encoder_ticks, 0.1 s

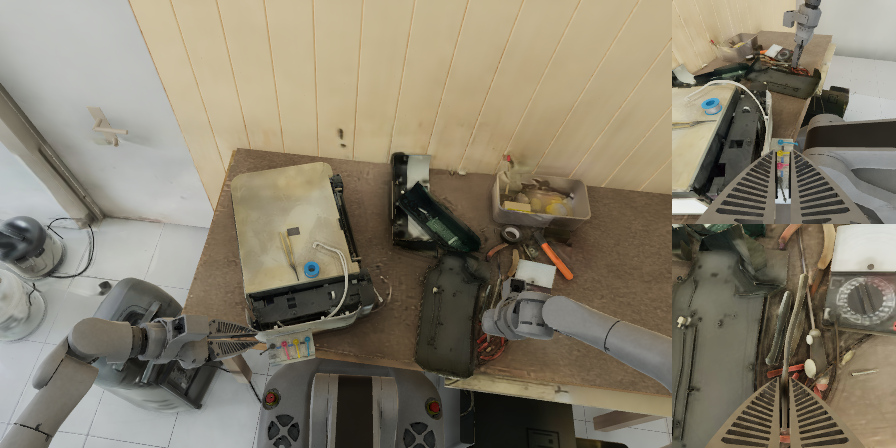R joints 48 -69 -154 -113 137 -20 -40, 458 -342 54, 24 -4 -97, -15 -99 0, 7. L joints 141 69 -59 -119 -42 8 -62, 337 243 229, 25 -74 -62, -96 -28 -4, 14. Camera 40 49 1277, 50 2 -87, 6 -100 1
2598,1267,300,757,3602,1820,1588,7,3651,2834,1377,693,1565,2143,1341,14

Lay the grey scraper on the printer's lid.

2643,1247,295,742,3619,1787,1565,0,3651,2834,1377,693,1565,2143,1341,14
